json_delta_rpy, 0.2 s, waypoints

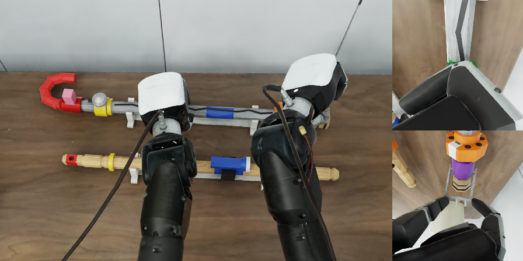R 588 -220 93, -2 -59 -81, 100 -2 -1, 38, tips -4 132 180, -7 186 178, -16 123 109, -30 128 112, -51 130 118. L 610 31 35, 14 -33 -93, 99 -3 16, 21, tips 45 141 167, 43 180 163, 39 129 100, 54 130 101, 76 130 103. Camera 150 8 844, 46 0 -89, 1 -100 0

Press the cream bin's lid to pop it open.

{"right": {"position": {"x": 3.8, "y": 2.1, "z": 66.0}, "rotation": {"roll": 5.9, "pitch": -5.6, "yaw": -0.3}, "grip": 0.00, "thumb": {"thumb_x": 9.6, "thumb_y": 17.4, "thumb_z": -7.1}, "index": {"index_x": 2.1, "index_y": -26.5, "index_z": -8.1}}, "left": {"position": {"x": -1.1, "y": -0.8, "z": -1.8}, "rotation": {"roll": -0.4, "pitch": 0.7, "yaw": 0.0}, "grip": 0.00, "thumb": {"thumb_x": 0.2, "thumb_y": -0.5, "thumb_z": 0.2}, "index": {"index_x": -0.2, "index_y": -0.8, "index_z": -0.2}}}
